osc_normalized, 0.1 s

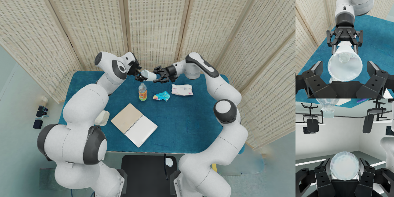R 612 -12 297, -43 90 0, -90 -43 1, 56. L 581 54 377, 30 -64 -71, -90 -43 0, 85. Camera -86 15 1228, 50 1 -87, 3 -100 1

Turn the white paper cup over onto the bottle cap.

[0.000, 0.000, 0.000, 0.000, 0.000, 0.000, -0.31, 0.000, 0.000, 0.000, -0.003, -0.004, -0.012, -1.00]
